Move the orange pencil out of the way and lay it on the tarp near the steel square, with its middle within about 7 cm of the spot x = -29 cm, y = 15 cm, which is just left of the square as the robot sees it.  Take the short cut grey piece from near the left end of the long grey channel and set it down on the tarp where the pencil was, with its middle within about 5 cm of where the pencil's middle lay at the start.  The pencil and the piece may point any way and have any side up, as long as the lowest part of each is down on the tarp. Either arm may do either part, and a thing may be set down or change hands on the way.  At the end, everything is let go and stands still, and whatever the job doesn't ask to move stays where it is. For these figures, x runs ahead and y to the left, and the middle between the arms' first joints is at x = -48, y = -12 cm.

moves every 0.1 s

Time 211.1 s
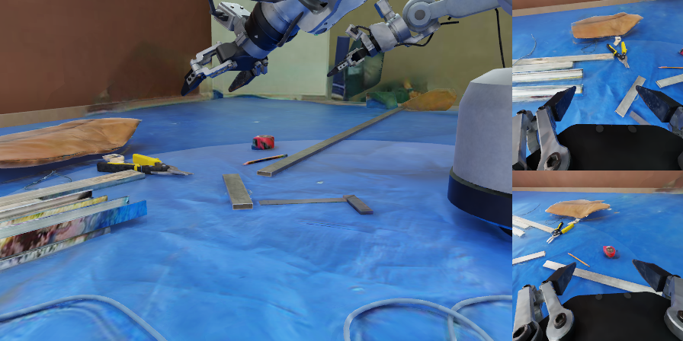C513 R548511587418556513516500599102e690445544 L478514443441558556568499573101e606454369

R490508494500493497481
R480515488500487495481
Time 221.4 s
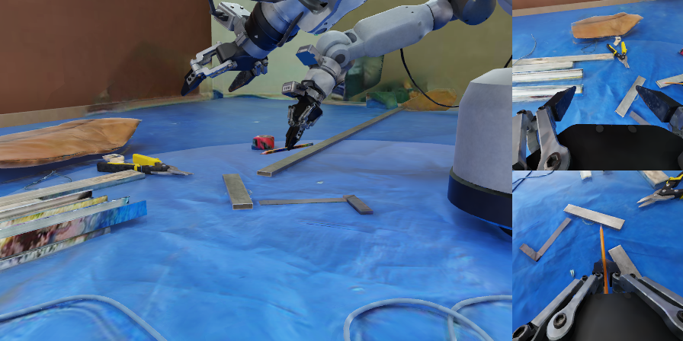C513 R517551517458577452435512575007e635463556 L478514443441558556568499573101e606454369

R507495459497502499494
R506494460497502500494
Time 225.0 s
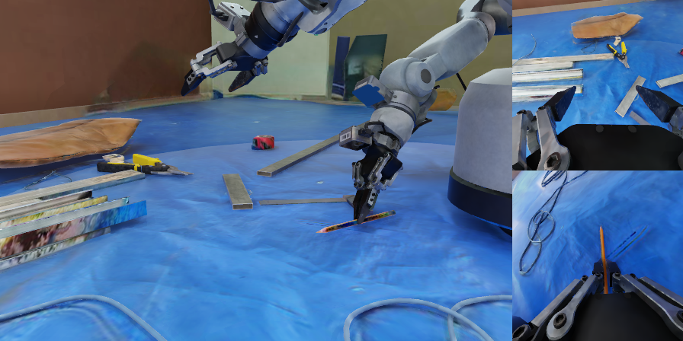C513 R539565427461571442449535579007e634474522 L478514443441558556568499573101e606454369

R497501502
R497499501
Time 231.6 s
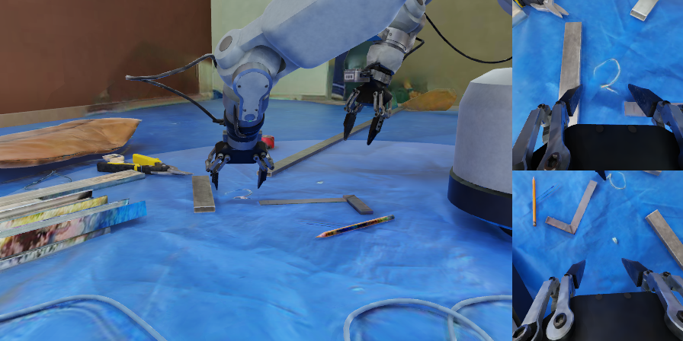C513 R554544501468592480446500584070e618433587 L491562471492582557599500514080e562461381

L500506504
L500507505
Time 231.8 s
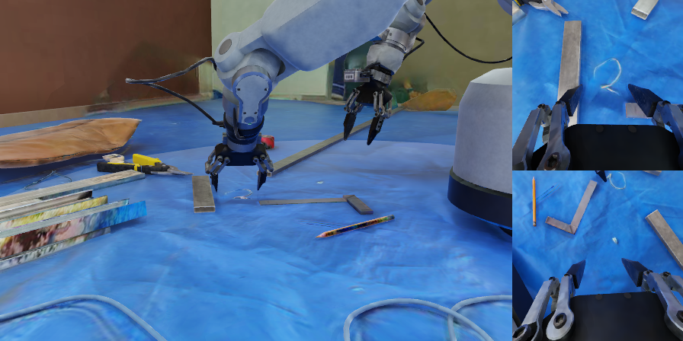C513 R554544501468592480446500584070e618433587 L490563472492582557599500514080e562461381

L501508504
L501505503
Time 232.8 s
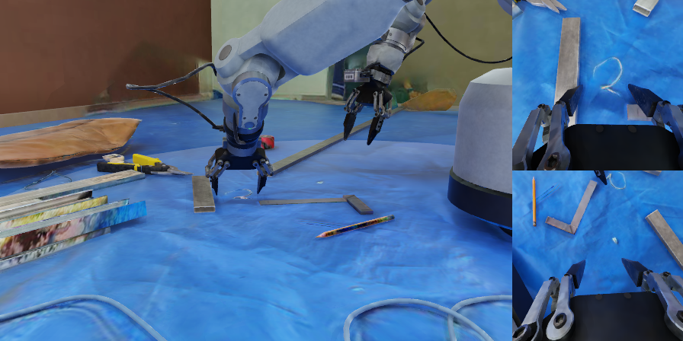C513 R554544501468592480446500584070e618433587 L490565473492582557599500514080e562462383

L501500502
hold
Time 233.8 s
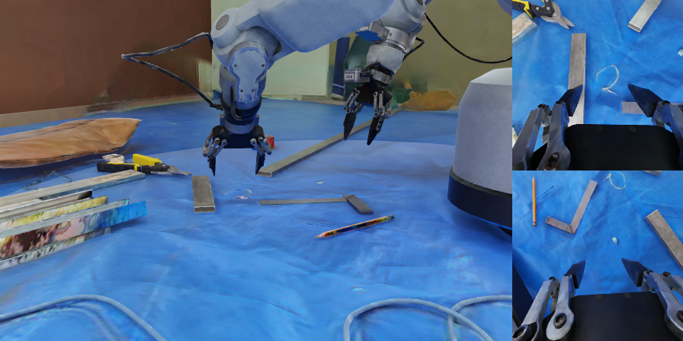C513 R554544501468592480446500584070e618433587 L489554471492582557599499514080e562459377

L480479482
L478488479
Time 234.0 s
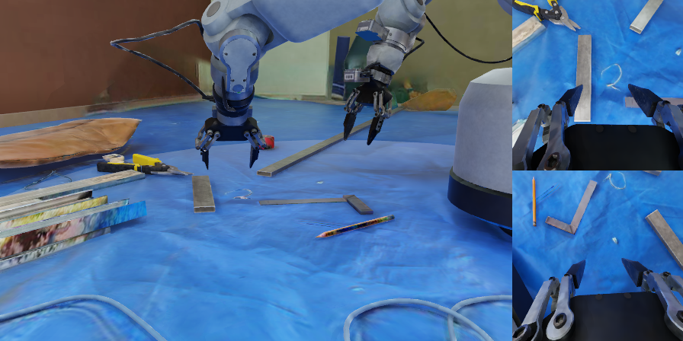C513 R554544501468592480446500584070e618433587 L486550468492582557599499514080e560457375

L479492482
L482496484
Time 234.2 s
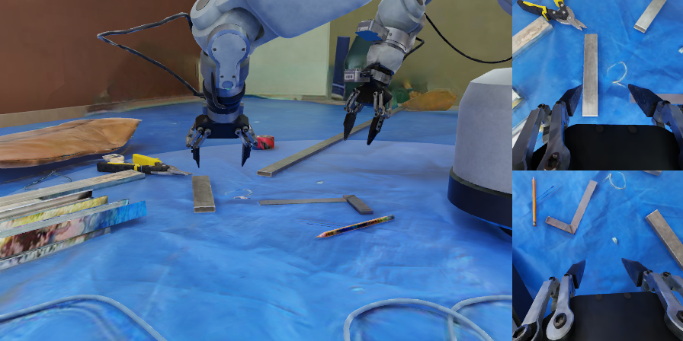C513 R554544501468592480446500584070e618433587 L483549465492582557599500514080e559456375

L488497489
L490498491
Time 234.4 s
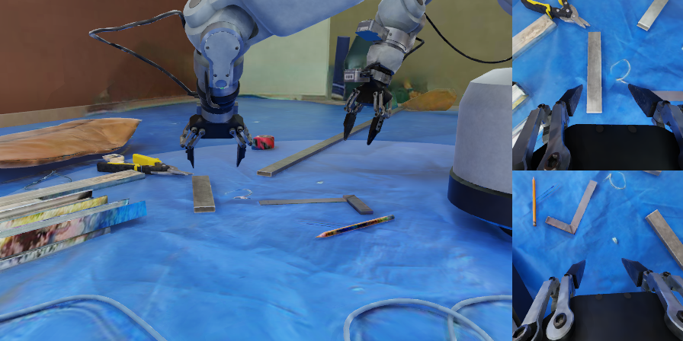C513 R554544501468592480446500584070e618433587 L480549463492582557599500514080e558456374

L491498492
L490498491
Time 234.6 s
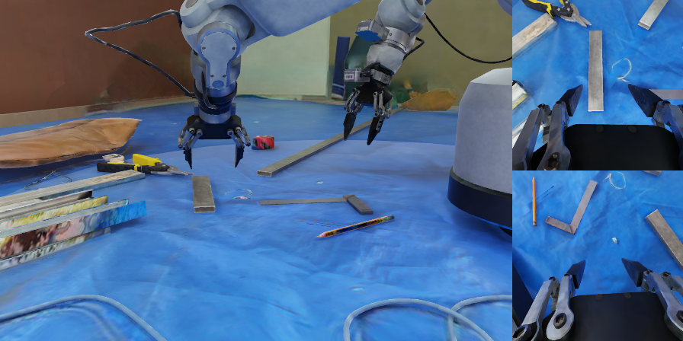C513 R554544501468592480446500584070e618433587 L479549462492582557599500514080e557455374

L490498492
L491498493
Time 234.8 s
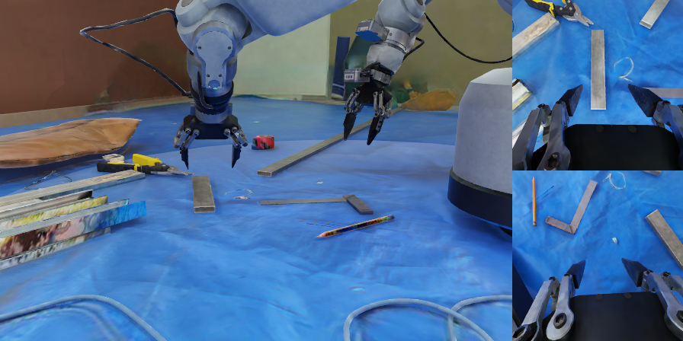C513 R554544501468592480446500584070e618433587 L478549461492582557599500514080e556455374

L491498492
L491498492
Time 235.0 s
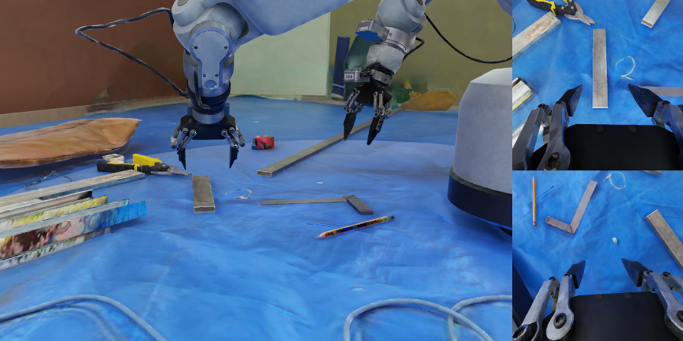C513 R554544501468592480446500584070e618433587 L477549459492582557599500514080e556455374

L493498494
L495498497
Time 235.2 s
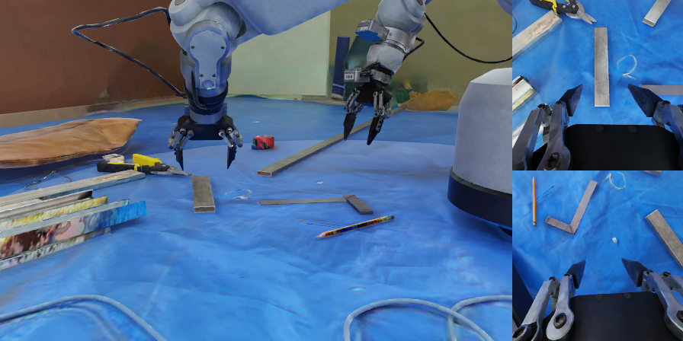C513 R554544501468592480446500584070e618433587 L476549459492582557599500514080e555454374

L497498498
L497498498
L497498498
L497498498
L497498498
L497498499
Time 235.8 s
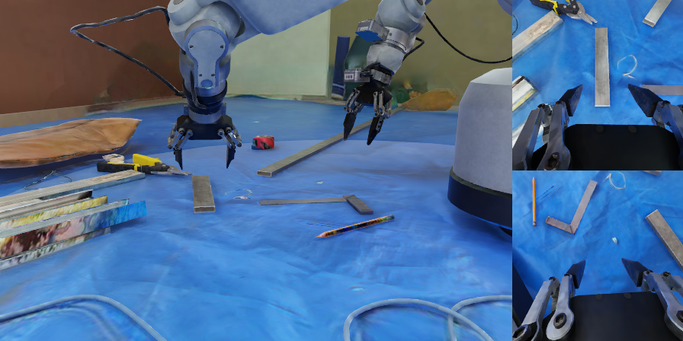C513 R554544501468592480446500584070e618433587 L476549458492582557599500514080e555454374

L498499499
hold
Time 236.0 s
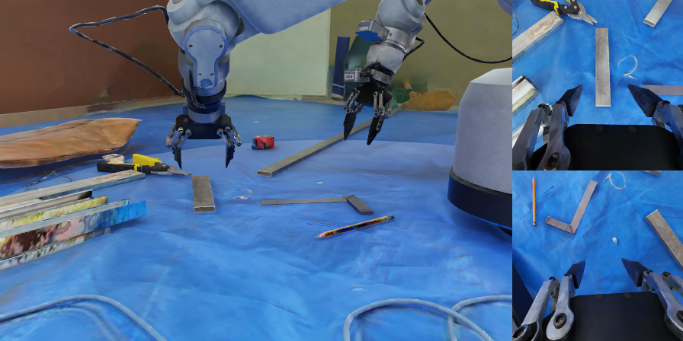C513 R554544501468592480446500584070e618433587 L476549458492582557599500514080e555454374

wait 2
L498513500
L497524500
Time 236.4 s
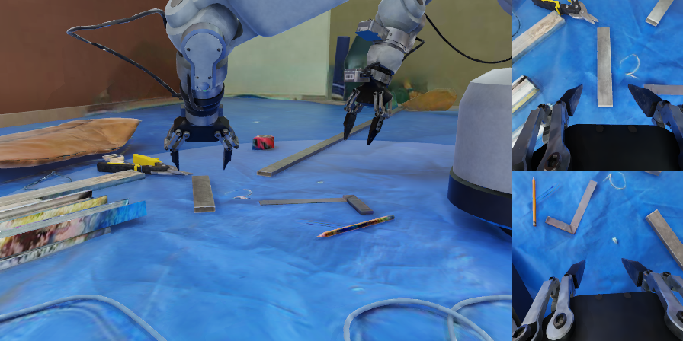C513 R554544501468592480446500584070e618433587 L474551458491582557599500514080e555455375

L500522500
L502519502
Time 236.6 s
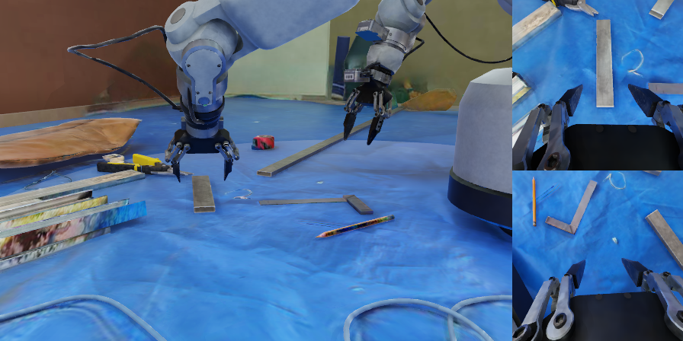C513 R554544501468592480446500584070e618433587 L474555458492582557599500515080e554456378

L499517504
L501518505
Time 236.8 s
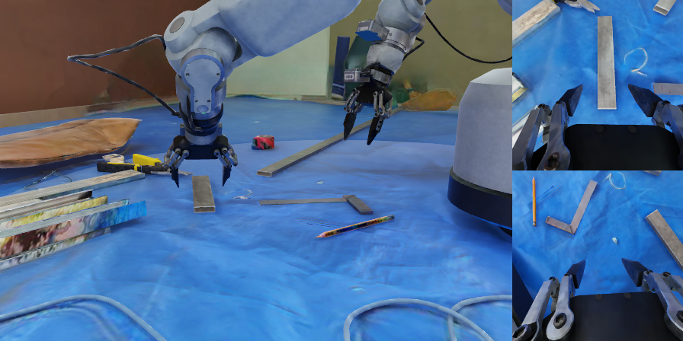C513 R554544501468592480446500584070e618433587 L474558459491582557599500515080e553457380

L501515503
L500510502
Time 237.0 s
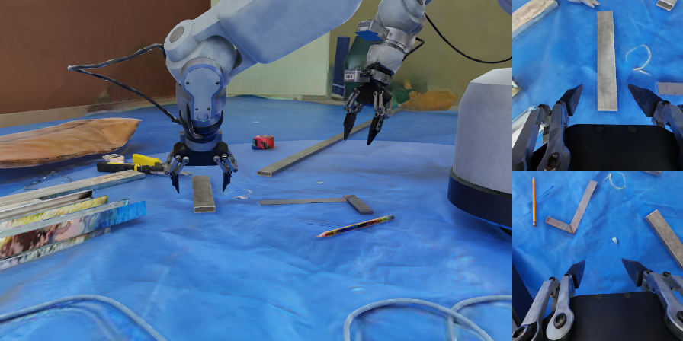C513 R554544501468592480446500584070e618433587 L474561459492582557599500515080e553458381

L501508503
L501508504
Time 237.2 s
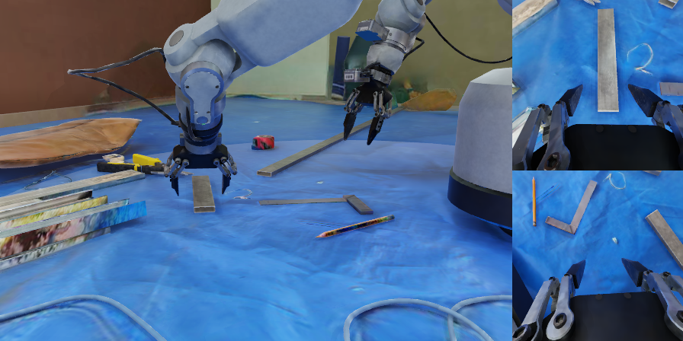C513 R554544501468592480446500584070e618433587 L474562459491582557599500515080e552458382

L502508504
L501508504
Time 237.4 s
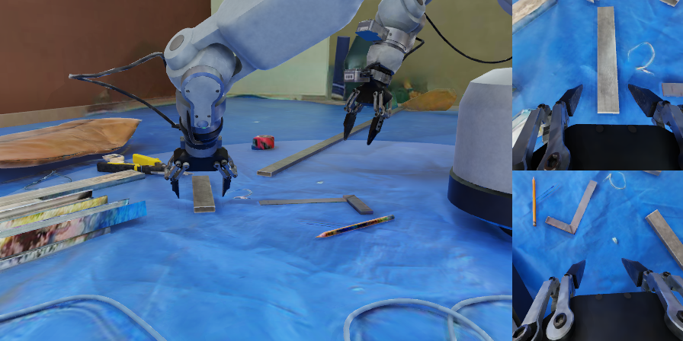C513 R554544501468592480446500584070e618433587 L474563460492582557599500515080e552458383

L501509504
L501507503
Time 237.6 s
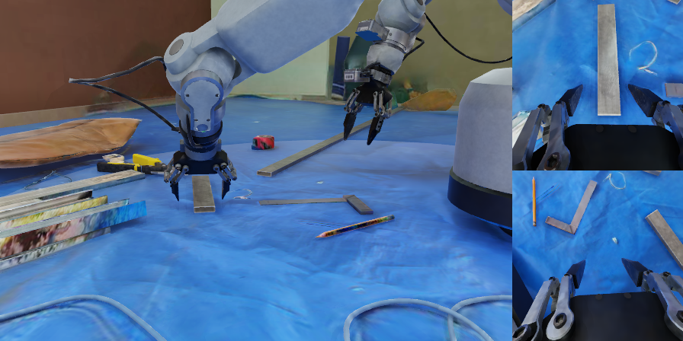C513 R554544501468592480446500584070e618433587 L474565460492582557599500515080e552459385

L502504502
L501501502
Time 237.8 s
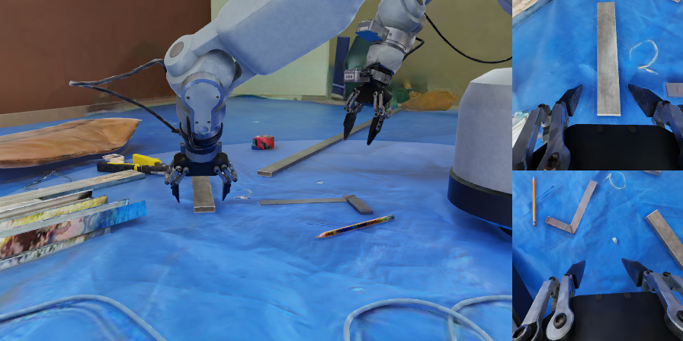C513 R554544501468592480446500584070e618433587 L474565460492582557599500515080e552459385

L501501502
L501501502
L502501502
L502501502
L502501502
L502501502
L502501502
L502501502
L502501502
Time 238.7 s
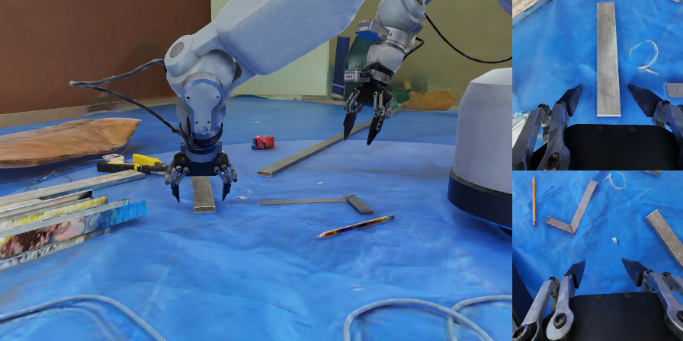C513 R554544501468592480446500584070e618433587 L474565460492582557599500515080e552459385

hold
hold
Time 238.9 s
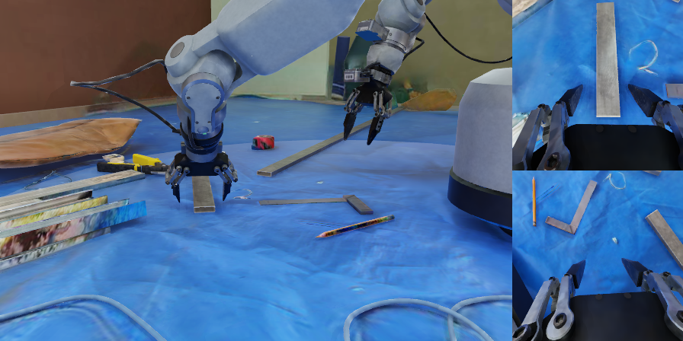C513 R554544501468592480446500584070e618433587 L474565461492582557599500515080e552459385

hold
hold
L500500500500500500460
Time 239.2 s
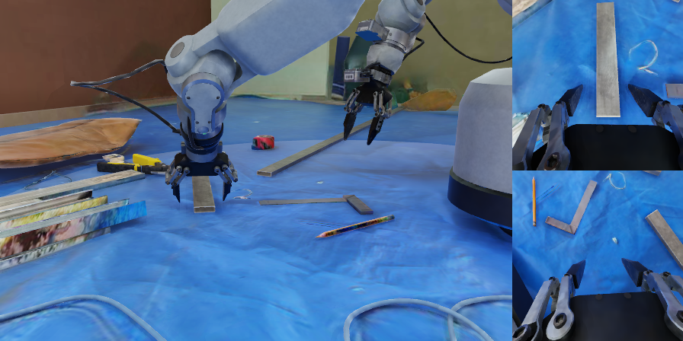C513 R554544501468592480446500584070e618433587 L474565461492582557599500515080e552459385

L500500500500500500460
L500500500500500500460
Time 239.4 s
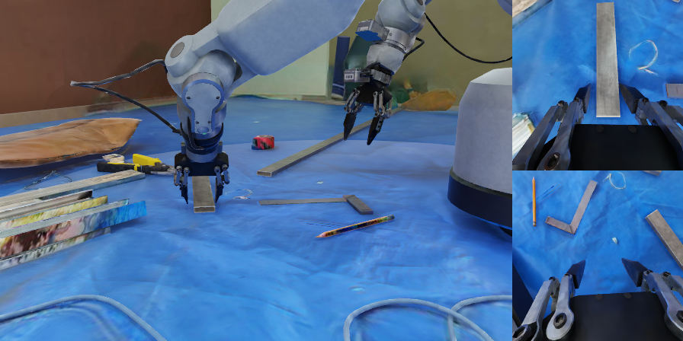C513 R554544501468592480446500584070e618433587 L474565461492582557599500515046e552459385

L500500500500500500460
L500500500500500500460
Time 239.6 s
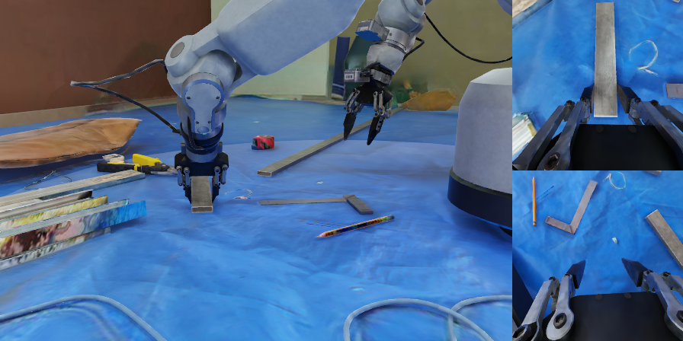C513 R554544501468592480446500584070e618433587 L474565461492582557599500515038e552459385

L500500500500500500463
L500500500500500500463
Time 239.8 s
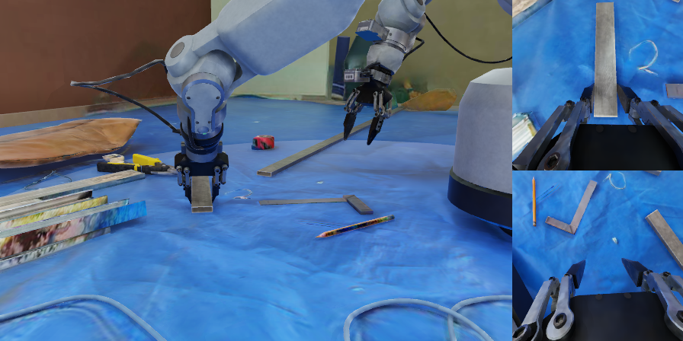C513 R554544501468592480446500584070e618433587 L474565461492582557599500515038e552459385

L500500500500500500463
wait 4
L500488500
L500476500
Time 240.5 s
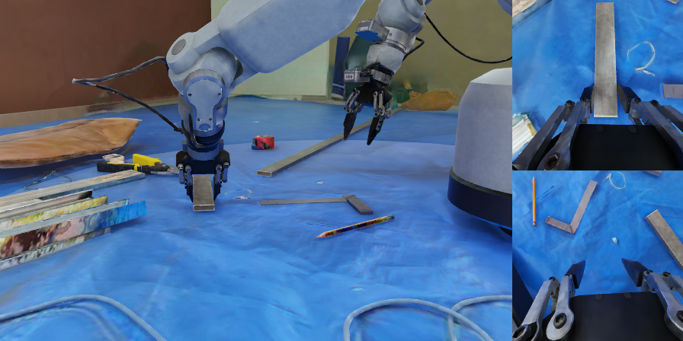C513 R554544501468592480446500584070e618433587 L475563461492582556599499515038e552459384

L499467506
L499465512501501501490
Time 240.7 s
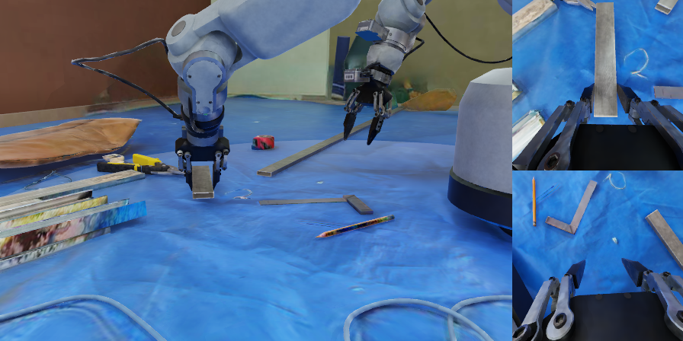C513 R554544501468592480446500584070e618433587 L474559461492583556599499515038e553458381

L504471524501503500490
L506478529501504500490
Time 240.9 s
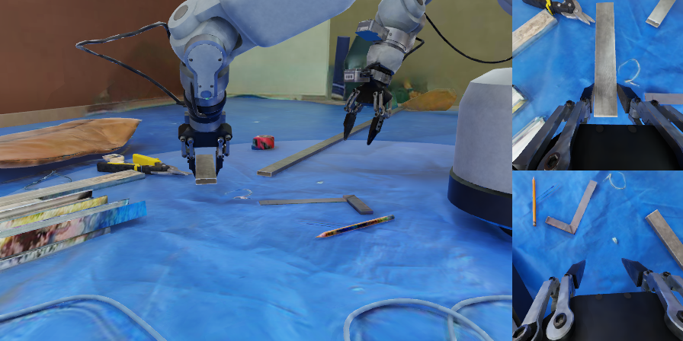C513 R554544501468592480446500584070e618433587 L476553466494582556599499513038e553457381

L507487533501505501490
L508492537501505501490
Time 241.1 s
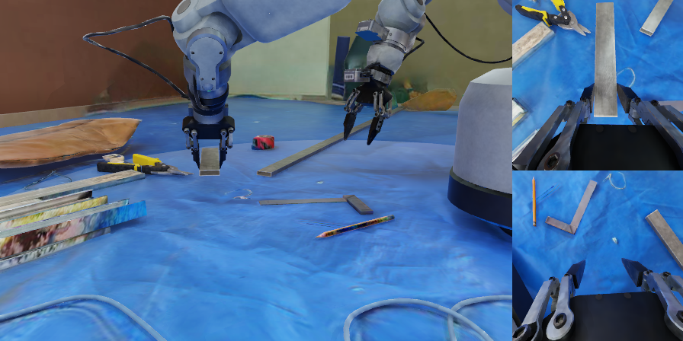C513 R554544501468592480446500584070e618433587 L478551472495582557600499510038e552458383

L509496537501505500490
L508497537501505500490
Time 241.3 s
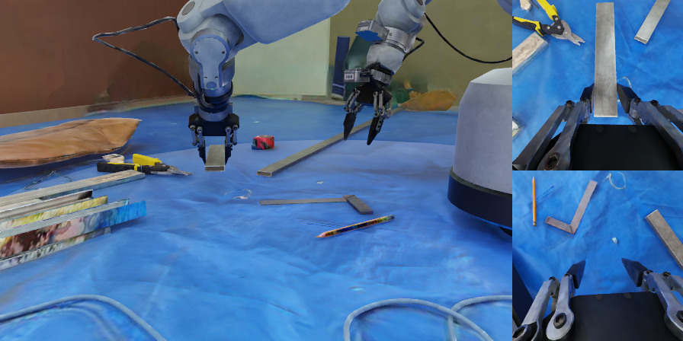C513 R554544501468592480446500584070e618433587 L479550478497582557600499507038e551459385

L507498535500504500490
L507498534500504500490
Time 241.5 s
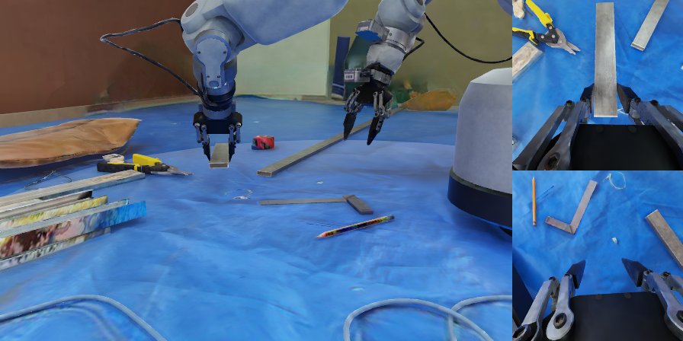C513 R554544501468592480446500584070e618433587 L482550486499582557600499503038e550460390

L508498535501505500490
L507498535501505500490
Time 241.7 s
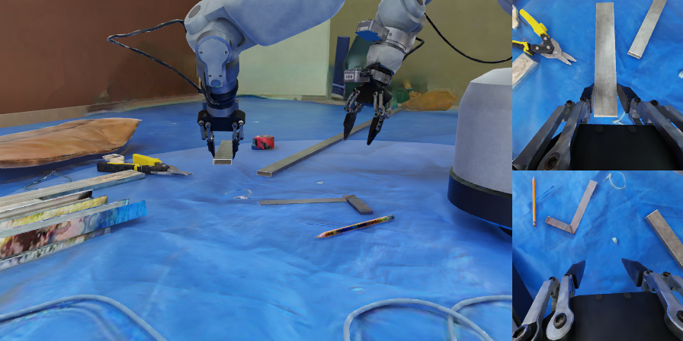C513 R554544501468592480446500584070e618433587 L483550493501582557600499500038e548461394

L508499534500504500490
L507498535500504500490
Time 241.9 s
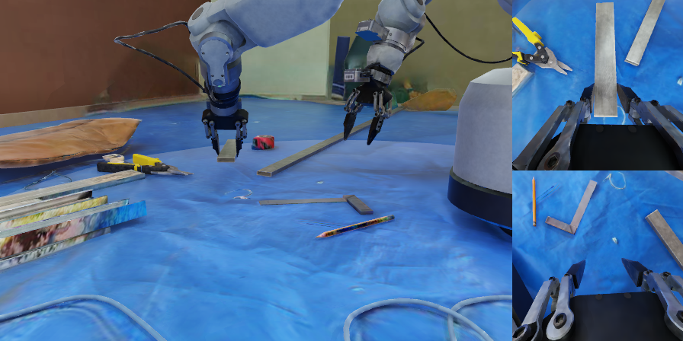C513 R554544501468592480446500584070e618433587 L485550500502582557600499497038e547462398

L508498535500504500490
L507498535500504500490
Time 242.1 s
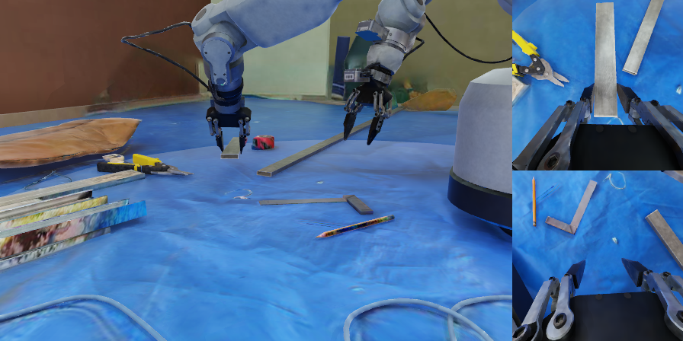C513 R554544501468592480446500584070e618433587 L487550507504582557600499494038e546463403

L508499534501505500490
L508499534501505500490
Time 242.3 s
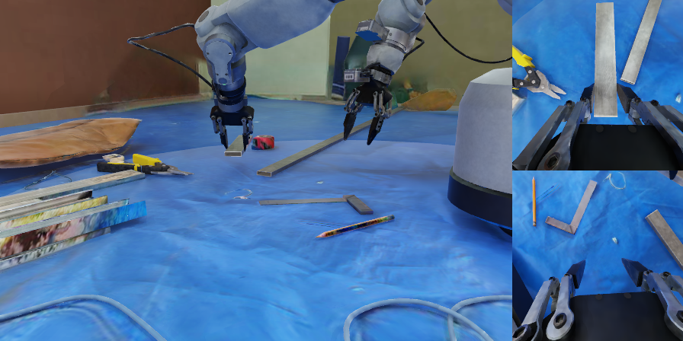C513 R554544501468592480446500584070e618433587 L489550514506582557600500491038e545463408

L507499533500504500490
L507499535500504500490
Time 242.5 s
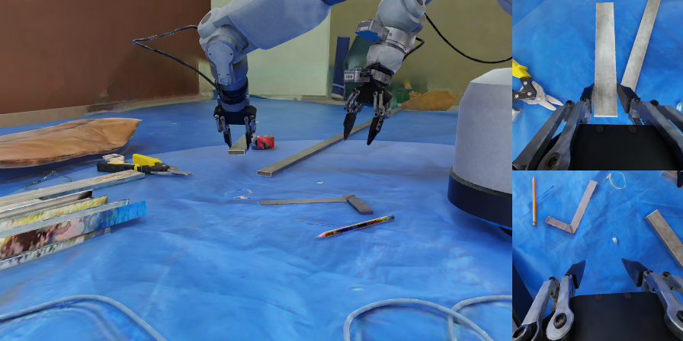C513 R554544501468592480446500584070e618433587 L491550520507582557599500488038e543463413

L507498535500504500490
L508499534500505500490
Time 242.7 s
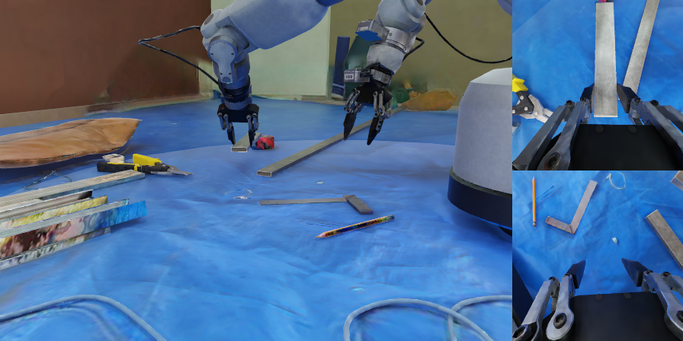C513 R554544501468592480446500584070e618433587 L493550527509582557599500485038e542463419

L508501533500505500490
L507502533500504500490
